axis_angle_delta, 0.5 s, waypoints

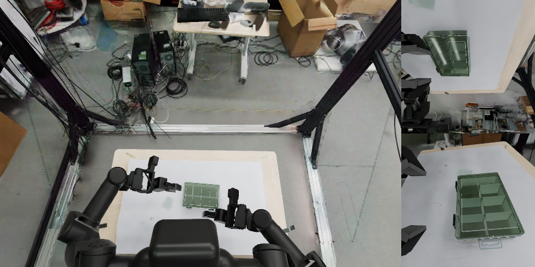R 230 -84 110, 10 61 -79, -13 -78 -61, 81. L 350 85 171, -1 -77 -63, -4 -63 77, 42. Camera 45 -39 1329, 47 1 -88, 2 -100 0

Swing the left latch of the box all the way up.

done
